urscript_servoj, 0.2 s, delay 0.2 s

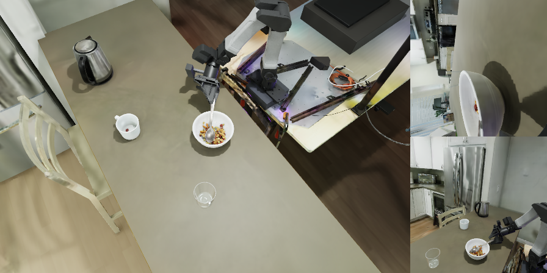R joints -38 90 34 3 -63 39, 300 -28 90, 76 53 -36, -28 -22 -93, 57. Camera 772 551 1094, -30 -40 -86, -80 60 0
servoj([-0.6683, 1.5715, 0.5873, 0.0546, -1.1046, 0.6755])
rq_move(58)

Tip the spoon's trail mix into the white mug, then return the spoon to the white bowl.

servoj([-0.8292, 1.5208, 0.7022, -0.4229, -1.1634, 0.3402])
rq_move(0)
